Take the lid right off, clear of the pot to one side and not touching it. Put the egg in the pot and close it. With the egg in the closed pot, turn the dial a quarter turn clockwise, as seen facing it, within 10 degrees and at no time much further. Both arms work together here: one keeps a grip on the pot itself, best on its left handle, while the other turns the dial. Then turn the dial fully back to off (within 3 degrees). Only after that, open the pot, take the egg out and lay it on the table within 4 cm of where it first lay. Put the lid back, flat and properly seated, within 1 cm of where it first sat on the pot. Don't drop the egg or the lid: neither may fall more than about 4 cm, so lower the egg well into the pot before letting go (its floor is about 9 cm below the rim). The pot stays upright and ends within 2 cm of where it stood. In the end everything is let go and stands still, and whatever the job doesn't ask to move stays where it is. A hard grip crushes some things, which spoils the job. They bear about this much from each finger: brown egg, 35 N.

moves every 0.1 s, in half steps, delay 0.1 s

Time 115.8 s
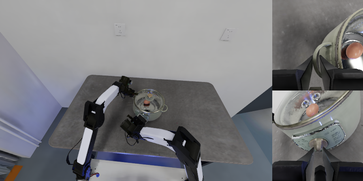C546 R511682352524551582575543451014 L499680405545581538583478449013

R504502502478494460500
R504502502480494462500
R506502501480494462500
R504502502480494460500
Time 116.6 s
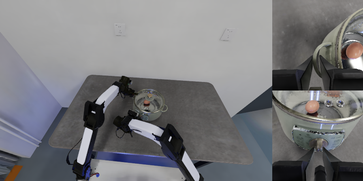C546 R511682352544556570587491452014 L499680405545581538583478449013

R504502504499498492500
R502502504499500494500
R502502504
R504502504
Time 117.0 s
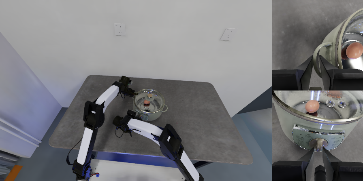C546 R511682352545556569587488452014 L499680405545581538583478449013

R504502504
R502502504
R502500500502498496519 L500500500500500500516
R500500496502498496519 L500500500498500500516
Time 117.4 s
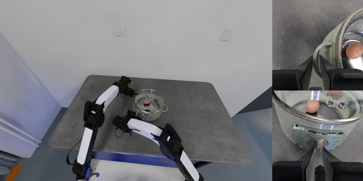C546 R511682353546556569587488452017 L499680405545581538583478448015

R488496481500498498512 L489474489500500498510
R477490468 L480448480
R479494470 L484452483
R481498470494490501500 L488448483508502497500
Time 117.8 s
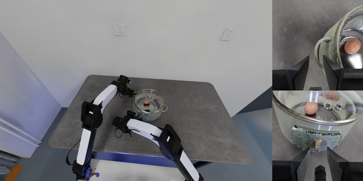C546 R511681351547554570587487452032 L496676402545581538583478449027

R481496472490482503500 L489448471510504499500
R477490470488478505500 L487434469512504497500
R475484470487474507500 L505430467514504497500
R479486468484470506500 L520438462514506499500
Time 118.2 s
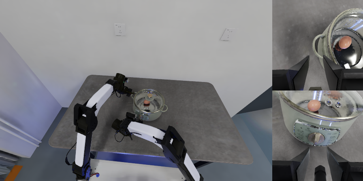C546 R510680347541557571591485460032 L493666396545579541582481446027

R479484472484470506500 L530446461512506499500
R481482474484470506511 L545456463514504497510
R487482473484470506511 L557466466514502497510
R487482475484472506506 L563470470512502497505
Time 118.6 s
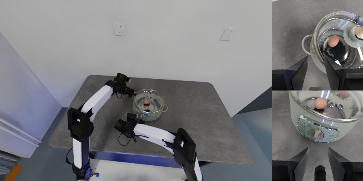C546 R510677343529563572596483476039 L499658388547577544580485441034

R492478477485468508514 L566470473514502497512
R498478476482466506514 L564472476514502497512
R492480481486472505507 L553476483512502497506
R492482479486470505514 L547480489512500497512
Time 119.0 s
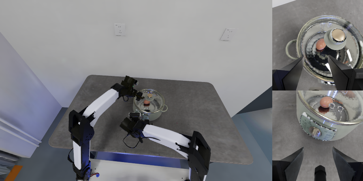C546 R512672340516570570598483493055 L511654382548574546577489437048

R496484476484468506514 L542482494514500497512
R494478480487470507508 L541482492514502495507
R494480482487470507514 L534484495512502495512
R494484480487472507513 L530482497512500495512
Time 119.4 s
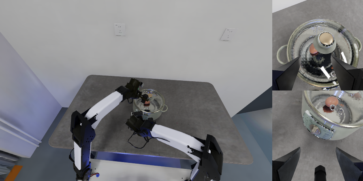C546 R514669338505575566598485509071 L518653380549571550576493435062

R492482483489474507507 L528484497512502495507
R488484483491478507500 L522486498510502495500
R490486483489478507500 L518484500510500497500
R492488483489476507500 L520484500512502497500
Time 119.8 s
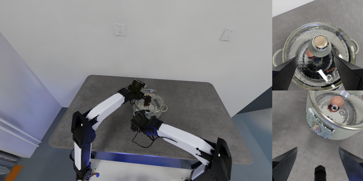C546 R516667336497579561597487522081 L521652379550569552575496434071

R492486483489474507500 L522486500512502497500
R490486483488474505500 L520486500512502495500
R486490485492482505500 L514486501508502495500
R485492487496488504500 L508486501506500495500
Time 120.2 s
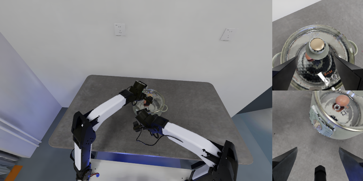C546 R517665335490582556594490533081 L524652378551567554574499432071

R483492490499492506500 L506486501504500496500
R483492490499494506500 L506486503504500496500
R483494490499494506500 L506486501
R483494492499494506500 L506486501
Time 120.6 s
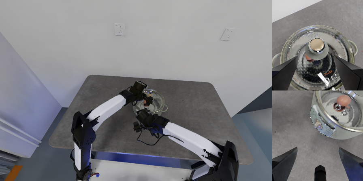C546 R517665335489583555593490535081 L524652378551566555573499432071

R485494493499496506500 L506488501
R490496497 L504490502
R494496499 L502494500
R496496500
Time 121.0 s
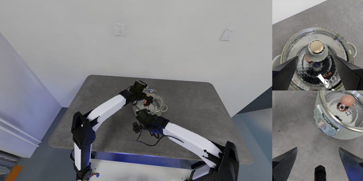C546 R516665334486583554593492537081 L525651379552565555573499432071

hold
hold
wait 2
L516522517
L529542531
